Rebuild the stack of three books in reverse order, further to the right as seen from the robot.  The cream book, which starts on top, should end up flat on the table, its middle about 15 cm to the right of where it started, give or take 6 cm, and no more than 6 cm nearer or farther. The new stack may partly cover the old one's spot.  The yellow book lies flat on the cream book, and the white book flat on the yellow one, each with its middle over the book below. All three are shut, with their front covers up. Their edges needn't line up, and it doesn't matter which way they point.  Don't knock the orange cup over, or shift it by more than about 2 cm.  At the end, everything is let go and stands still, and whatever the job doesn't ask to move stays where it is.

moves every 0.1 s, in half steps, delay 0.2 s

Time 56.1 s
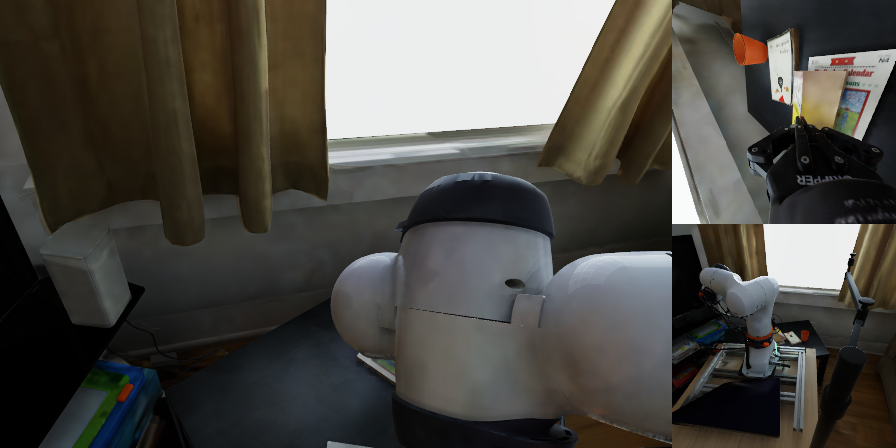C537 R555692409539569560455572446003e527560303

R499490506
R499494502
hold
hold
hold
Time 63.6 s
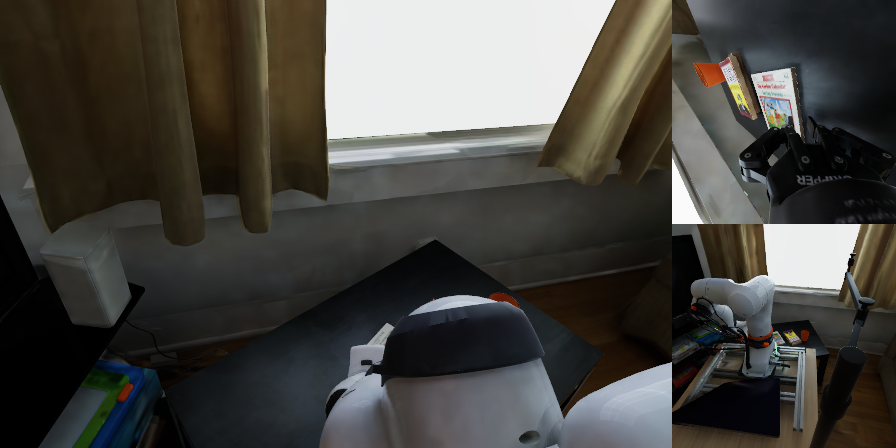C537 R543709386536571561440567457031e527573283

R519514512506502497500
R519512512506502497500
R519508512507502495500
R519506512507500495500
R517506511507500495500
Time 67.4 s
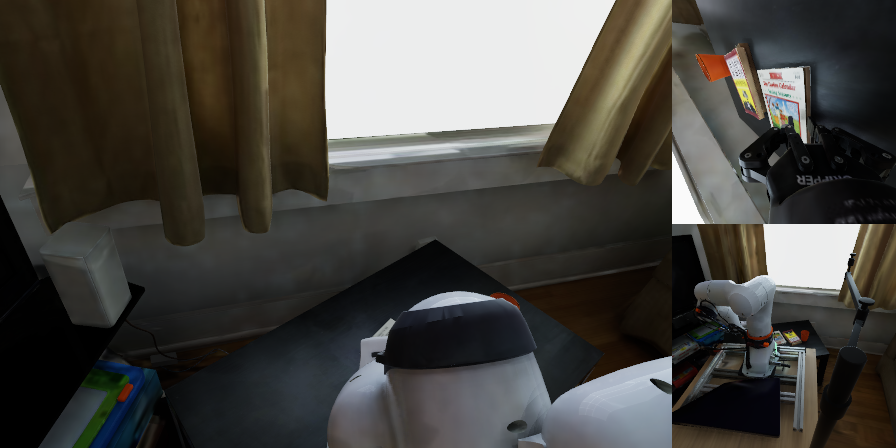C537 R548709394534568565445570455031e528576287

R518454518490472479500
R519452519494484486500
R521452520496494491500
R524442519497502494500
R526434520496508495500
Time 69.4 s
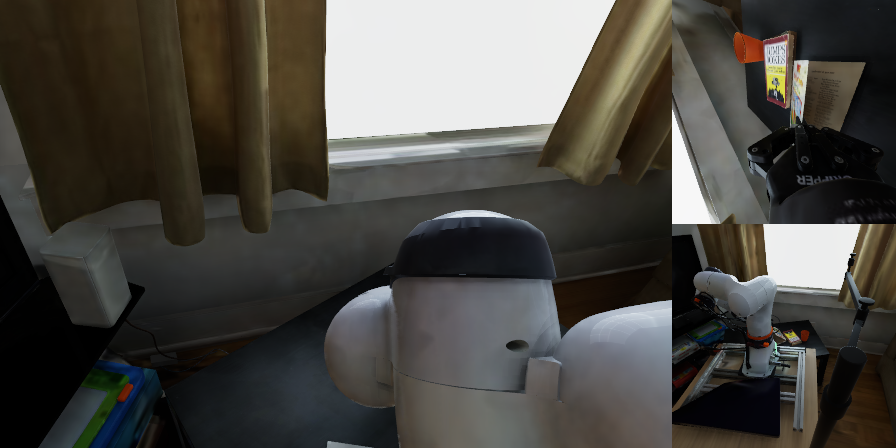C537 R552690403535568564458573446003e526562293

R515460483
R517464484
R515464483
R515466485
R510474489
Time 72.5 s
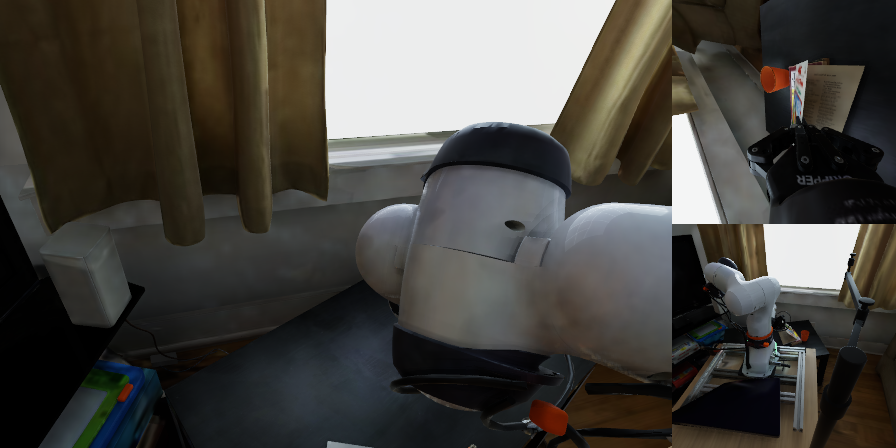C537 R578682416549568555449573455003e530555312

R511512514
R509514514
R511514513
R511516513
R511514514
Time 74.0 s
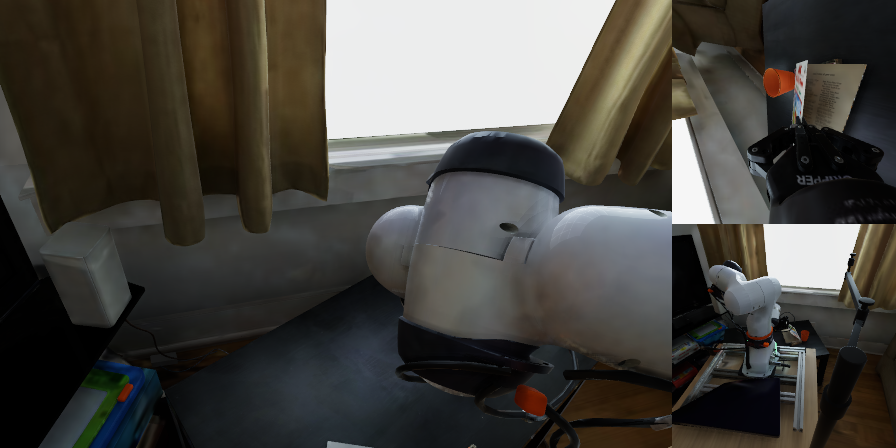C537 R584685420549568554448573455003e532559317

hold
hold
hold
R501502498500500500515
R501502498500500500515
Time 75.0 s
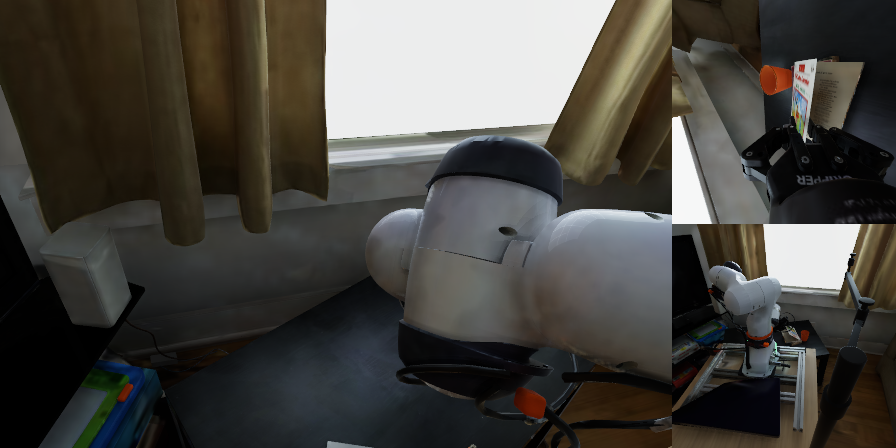C537 R582687420547569555448572454025e532560317

R463558458505502496500
R452530450504502493500
R442504443504504493500
R453488451504504493500
R465450455504506493507
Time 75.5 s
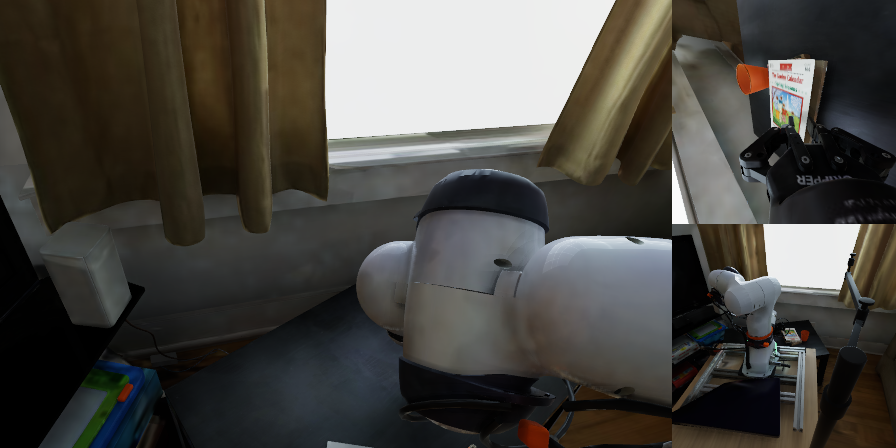C537 R574698413545570554447571453029e531565313

R476418459503506495507
R493410465500508496523
R506410471500508496517
R517420475499508493532
R521430477497506492522
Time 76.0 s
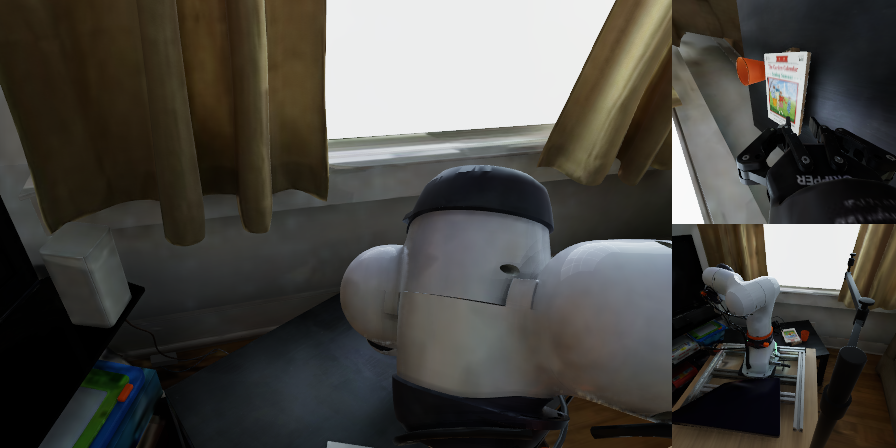C537 R565692409545569557447572454044e528560307

R523434478496504491535
R520436479496502491529
R516448479496502491520
R514460478497502492510
R512472477497502492500
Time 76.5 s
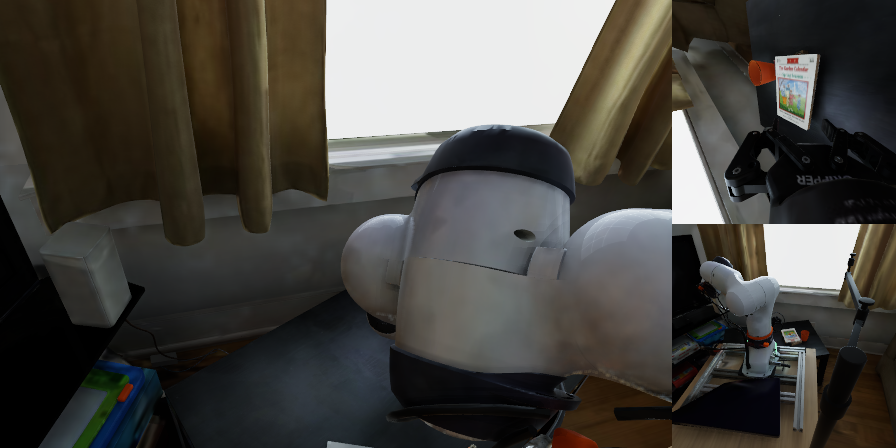C537 R566683409546569556446572456083e528552306

R514476478497502492500
R513478480497500492500
R512480481497500492500
R509480482497500492500
R506484489
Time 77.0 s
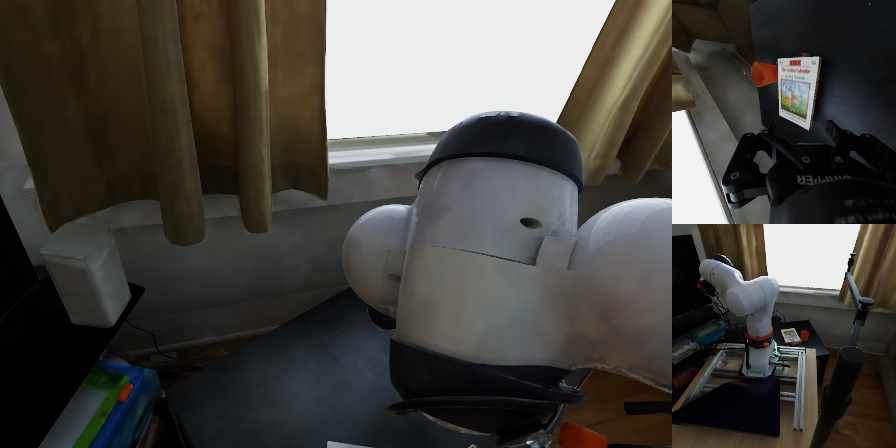C537 R566681408546569556446572456089e528549305

R501490494
hold
hold
R502506501
R501506503
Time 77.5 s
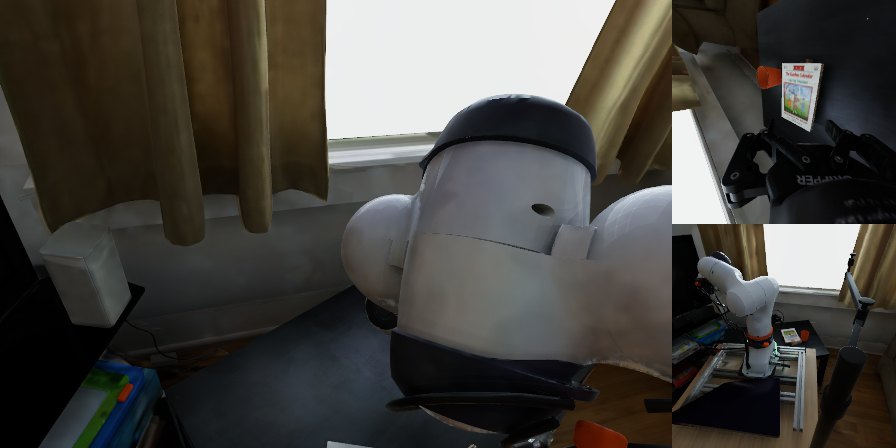C537 R567678406549568555449573455089e527546304

R501506503
R501506503
R501506503
R501506503
R501506503
R499506502
R499506502
R499506502
R498506504
R498504504
R495504504
R496504503
R496502503
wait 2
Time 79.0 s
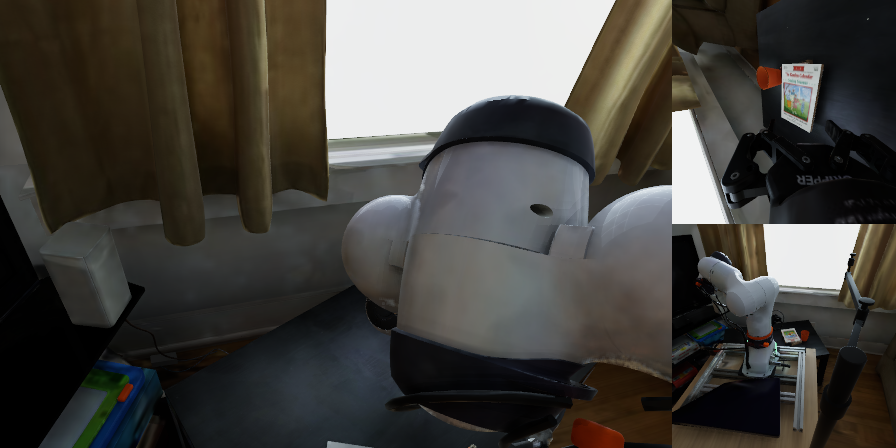C537 R567679406549568555449573455089e527547304

hold
hold
hold
hold
hold
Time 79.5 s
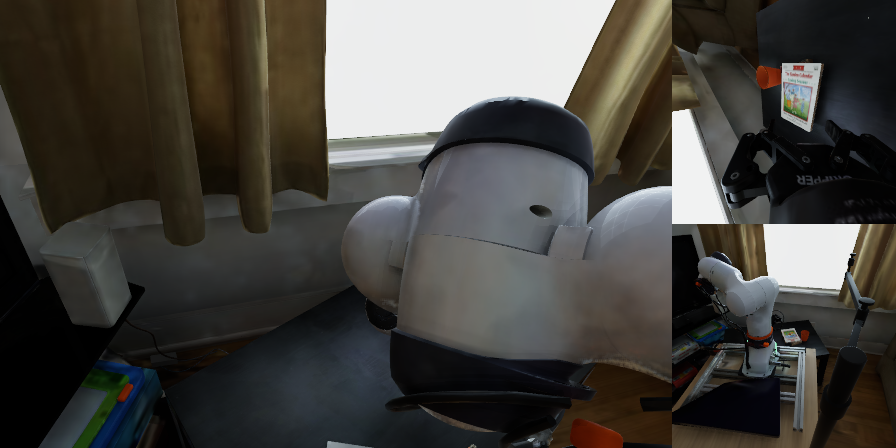C537 R567679407549568555449573455089e527547304

done
